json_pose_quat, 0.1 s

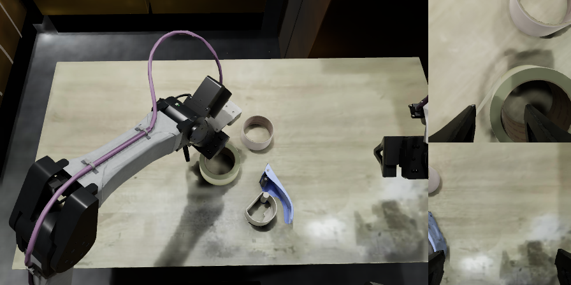R 273 -351 263, 47 2 -88, 1 -100 -2, 89. L 379 0 90, 25 -24 -94, -70 -72 -1, 39. Camera 57 -1 818, 40 -1 -92, -2 -100 0
{"right": {"position": [0.273, -0.351, 0.263], "rotation": [0.010, -0.970, -0.002, -0.244], "gripper": 0.089}, "left": {"position": [0.379, 0.000, 0.090], "rotation": [0.063, 0.912, -0.371, 0.165], "gripper": 0.039}}

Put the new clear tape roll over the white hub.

{"right": {"gripper": 0.090}, "left": {"position": [0.373, 0.010, 0.105], "rotation": [0.063, 0.912, -0.370, 0.167], "gripper": 0.040}}
